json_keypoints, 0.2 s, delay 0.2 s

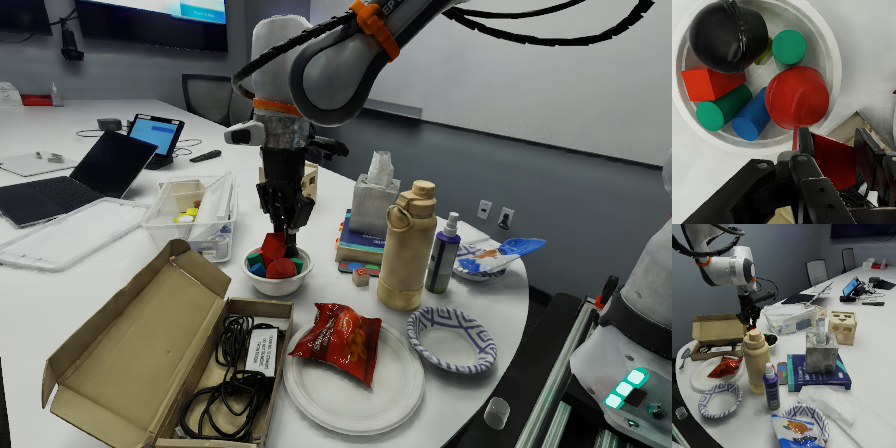R 519 226 152, -3 -1 -100, -100 -4 3, 32. Camera 81 547 444, 62 -65 -44, -69 -72 8
{"arm": {"points": [521.9, 227.7, 271.9, 544.6, 227.0, 151.2, 492.5, 225.1, 152.7]}}

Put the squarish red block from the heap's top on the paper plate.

{"arm": {"points": [519.8, 225.4, 271.0, 526.5, 224.3, 150.8, 506.4, 223.4, 151.3]}}
